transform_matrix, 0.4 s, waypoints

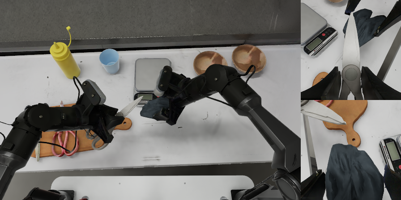R 262 -25 194, 0 61 -79, 96 -23 -18, 74. L 219 97 224, 27 -68 -68, -81 -55 22, 25. Camera -3 -4 863, 39 1 -92, -1 -100 -1
right matrix: 0.295 0.956 0.000 0.262 0.759 -0.234 0.607 -0.025 0.580 -0.179 -0.795 0.194; gripper: 0.074
left matrix: 0.522 -0.808 0.273 0.219 -0.488 -0.545 -0.681 0.097 0.699 0.222 -0.679 0.224; gripper: 0.025

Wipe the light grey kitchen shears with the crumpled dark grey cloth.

right matrix: 0.573 0.820 -0.019 0.271 0.592 -0.397 0.701 -0.004 0.567 -0.413 -0.713 0.216; gripper: 0.033
left matrix: 0.725 -0.591 0.354 0.223 -0.180 -0.658 -0.731 0.081 0.665 0.467 -0.583 0.281; gripper: 0.000
